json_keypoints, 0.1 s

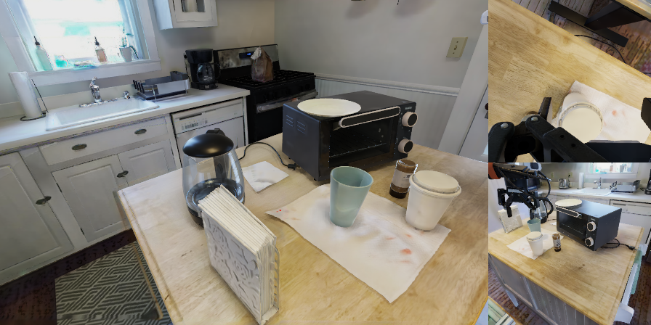R 304 -139 253, -14 5 -99, -41 91 10, 88. Camera 297 484 422, 70 -53 -48, -62 -78 -6
{"arm": {"points": [321.1, -144.6, 371.5, 326.2, -188.0, 247.3, 282.2, -89.6, 258.4]}}

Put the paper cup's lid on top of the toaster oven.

{"arm": {"points": [350.9, -129.5, 326.5, 383.2, -167.6, 204.7, 307.2, -90.4, 208.6]}}
